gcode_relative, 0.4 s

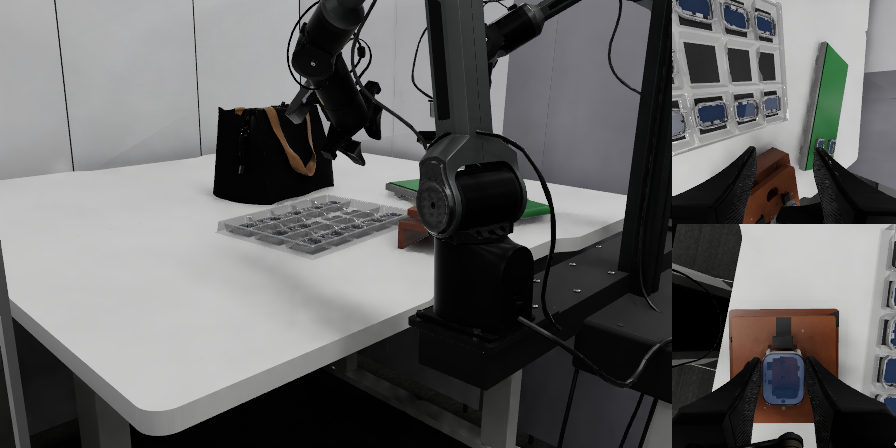R 232 18 103, -8 35 -93, 97 23 0, 36. L 366 80 155, 22 -68 -69, 0 -71 70, 46. Camera -343 810 302, 70 -66 -27, -68 -73 0

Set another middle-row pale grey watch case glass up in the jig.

T1 G91 G1 X-1.0 Y0.4 Z-9.9 A-1.0 B-0.6 C0.8 S31.1
T2 G91 G1 X0.0 Y0.0 Z0.0 A0.0 B0.0 C0.0 S46.4
